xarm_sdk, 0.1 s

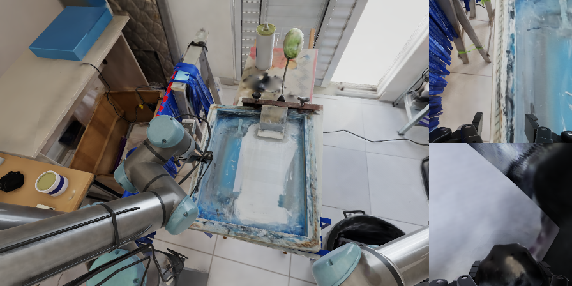R 261 -471 -502, 0 -13 -99, -40 91 -12, 67. L 388 239 71, 26 1 -97, 6 -100 0, 53. Camera 75 0 752, 48 24 -84, 25 -96 -13
right.set_servo_cartesian([261.4, -470.9, -502.2, -173.1, -3.0, -156.6])
right.set_gripper_position(654)
left.set_servo_cartesian([387.8, 238.9, 70.7, 179.9, -15.0, 3.7])
left.set_gripper_position(517)

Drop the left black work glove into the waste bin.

right.set_servo_cartesian([253.4, -456.4, -517.8, -173.3, -3.2, -156.5])
right.set_gripper_position(267)
left.set_servo_cartesian([387.9, 238.9, 70.8, 179.8, -15.0, 3.7])
left.set_gripper_position(513)
